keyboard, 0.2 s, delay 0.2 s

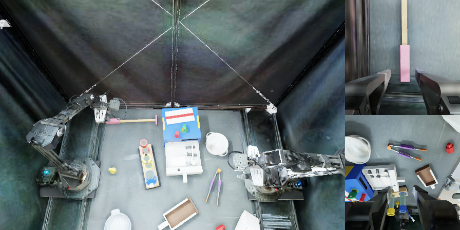R 292 957 214, -42 91 0, -2 -1 -100, 36. L -337 1160 561, 26 97 2, 3 2 -100, 41. Camera 1228, 1 90 44, 100 -2 0

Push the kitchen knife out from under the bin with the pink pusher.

L> f1
